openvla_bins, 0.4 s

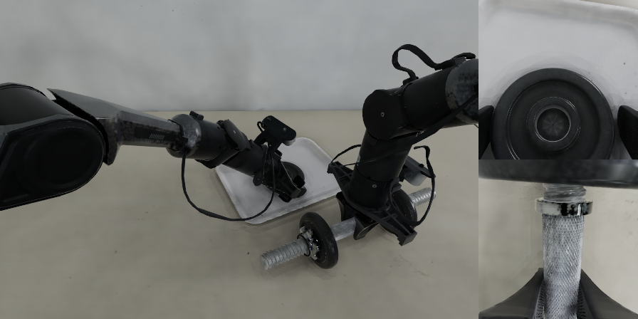R 200 114 475, 2 77 63, 39 58 -72, 24. L 97 37 605, 58 29 76, 56 54 -63, 100. Camera 446, -2 -75 -66

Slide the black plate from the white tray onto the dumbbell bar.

128 126 127 129 126 128 0 129 128 128 128 128 128 255
